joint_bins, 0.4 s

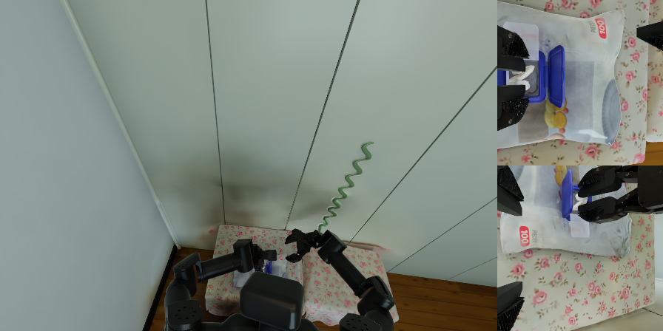R joints -41 -43 53 -81 -9 17 61, 474 -142 94, 2 61 -79, 100 -3 0, 77. L joints -48 24 -76 -97 2 58 -48, 385 -15 42, -1 -34 -94, -100 3 0, 17. Camera -48 78 1306, 70 2 -71, 6 -100 3

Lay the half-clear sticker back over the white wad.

128 128 128 128 128 128 128 238 128 129 128 125 128 130 128 92
